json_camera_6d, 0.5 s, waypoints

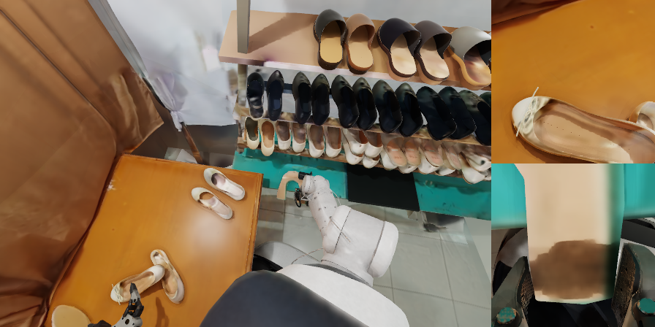R 302 198 1114, 1 40 92, 98 18 -9, 56. L -400 419 624, -72 -49 49, 66 -69 29, 120. Camera 953, 0 -42 -91
{"right": {"position": [0.302, 0.198, 1.114], "rotation": [0.201, -0.897, 0.393, 0.980, 0.181, -0.087], "gripper": 0.056}, "left": {"position": [-0.400, 0.419, 0.624], "rotation": [-0.192, -0.538, -0.821, 0.664, -0.687, 0.295], "gripper": 0.120}}

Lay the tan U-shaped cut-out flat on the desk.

{"right": {"position": [0.301, 0.197, 1.098], "rotation": [0.127, -0.917, 0.379, 0.992, 0.116, -0.053], "gripper": 0.015}, "left": {"position": [-0.400, 0.419, 0.624], "rotation": [-0.192, -0.538, -0.821, 0.664, -0.687, 0.295], "gripper": 0.120}}
